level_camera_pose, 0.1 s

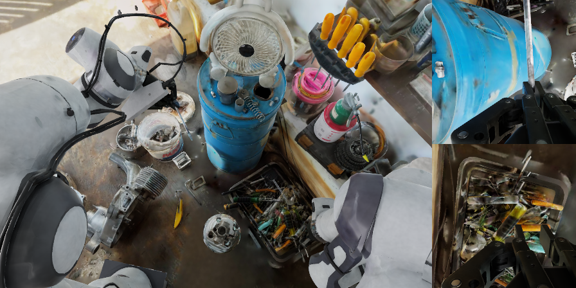R 314 1037 72, 0 100 0, -72 0 -69, 25. L -140 763 436, 51 86 2, -81 48 -34, 7. Camera 1286, -1 93 37, 100 1 0
R579759268500600500428500431025 L465691359551586502419548466007

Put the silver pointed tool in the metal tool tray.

R579759268500600500428500431024 L473694337540592501422535448000
